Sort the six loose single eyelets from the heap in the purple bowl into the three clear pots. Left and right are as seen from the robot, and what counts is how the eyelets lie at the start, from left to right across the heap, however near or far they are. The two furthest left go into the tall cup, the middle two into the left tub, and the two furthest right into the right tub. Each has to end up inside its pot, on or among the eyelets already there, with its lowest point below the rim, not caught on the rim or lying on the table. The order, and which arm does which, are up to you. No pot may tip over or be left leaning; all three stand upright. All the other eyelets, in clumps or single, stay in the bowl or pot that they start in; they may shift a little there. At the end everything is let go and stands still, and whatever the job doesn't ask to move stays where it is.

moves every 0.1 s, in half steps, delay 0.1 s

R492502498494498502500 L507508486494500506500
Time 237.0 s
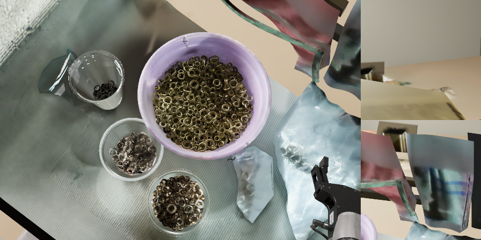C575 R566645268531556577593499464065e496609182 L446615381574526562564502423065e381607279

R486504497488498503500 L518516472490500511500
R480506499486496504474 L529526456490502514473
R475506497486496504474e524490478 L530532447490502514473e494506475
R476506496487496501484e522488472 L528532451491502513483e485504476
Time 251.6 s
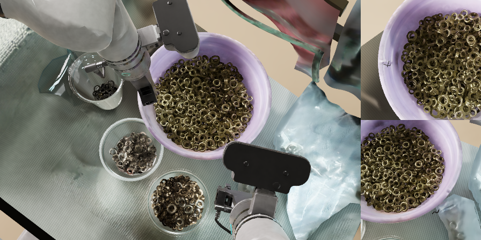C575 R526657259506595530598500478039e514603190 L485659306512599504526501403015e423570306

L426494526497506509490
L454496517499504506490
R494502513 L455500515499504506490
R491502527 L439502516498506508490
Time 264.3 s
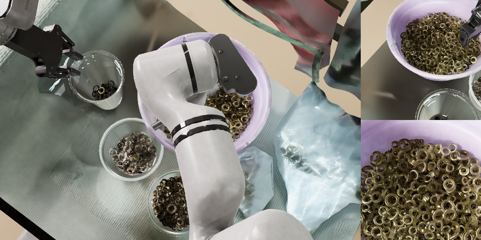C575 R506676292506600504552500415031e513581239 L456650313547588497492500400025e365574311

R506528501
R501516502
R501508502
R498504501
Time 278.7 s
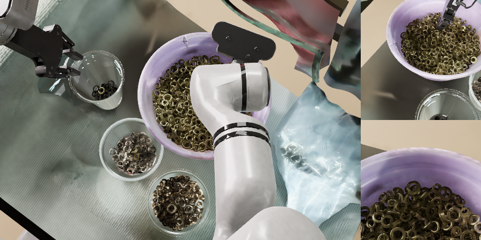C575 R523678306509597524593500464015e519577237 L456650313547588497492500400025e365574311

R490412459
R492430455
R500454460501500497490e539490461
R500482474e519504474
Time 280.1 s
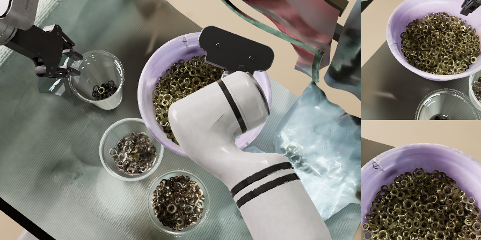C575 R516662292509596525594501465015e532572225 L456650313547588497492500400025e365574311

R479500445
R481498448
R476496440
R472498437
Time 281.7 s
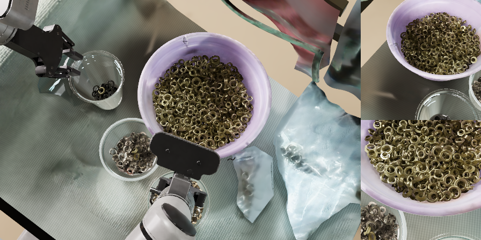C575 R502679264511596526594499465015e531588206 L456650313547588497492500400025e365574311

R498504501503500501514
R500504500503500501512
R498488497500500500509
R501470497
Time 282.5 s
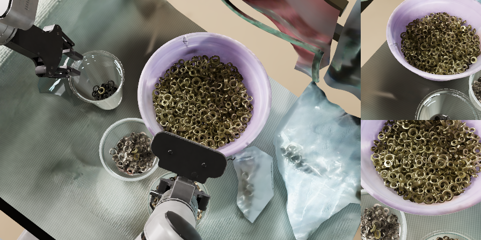C575 R505665261509596527594501466026e536581202 L456650313547588497492500400025e365574311

R567438457e537446439
R561444458e528448437
R547462465
R534472476
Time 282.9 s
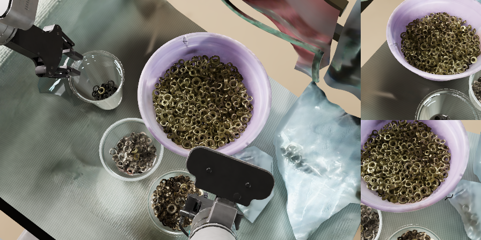C575 R517654254510596527594500466026e542571193 L456650313547588497492500400025e365574311

R516486488
R506496494
hold
hold
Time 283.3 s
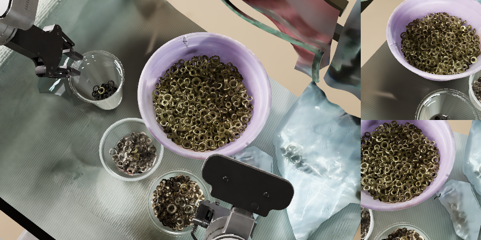C575 R518652253511596527594499465026e543568190 L456650313547588497492500400025e365574311

hold
hold
hold
hold
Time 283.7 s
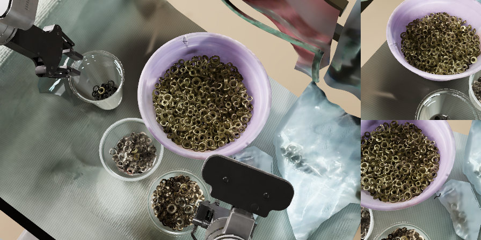C575 R519652252511596527594499465026e543568190 L456650313547588497492500400025e365574311

hold
hold
hold
hold
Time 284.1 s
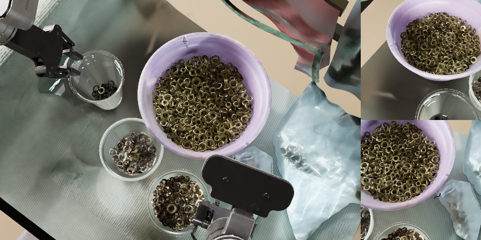C575 R519652252510596527594499465026e543568190 L456650313547588497492500400025e365574311

hold
hold
hold
hold
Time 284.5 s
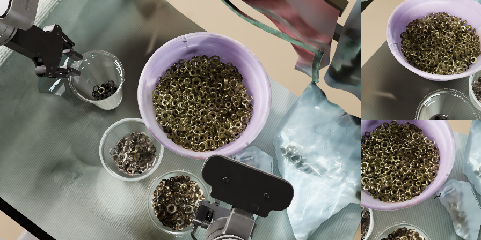C575 R519652252510596527594499465026e543568190 L456650313547588497492500400025e365574311

done
